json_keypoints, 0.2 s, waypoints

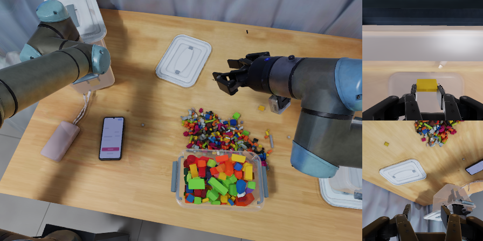R 528 -40 316, 47 60 -64, -79 61 0, 53. L 611 443 41, -2 -2 -100, -52 85 -1, 36. Camera 151 3 804, 41 8 -91, 17 -98 0
{"right": {"points": [471.9, -112.1, 392.7, 557.3, -61.9, 315.8, 499.6, -17.2, 315.5]}, "left": {"points": [613.6, 445.4, 161.1, 596.5, 467.0, 41.0, 625.6, 419.1, 41.3]}}

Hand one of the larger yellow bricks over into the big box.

{"right": {"points": [472.0, -112.1, 392.8, 557.3, -61.8, 315.8, 499.7, -17.3, 315.5]}, "left": {"points": [614.2, 445.8, 160.2, 592.8, 473.2, 40.2, 629.1, 413.6, 40.4]}}
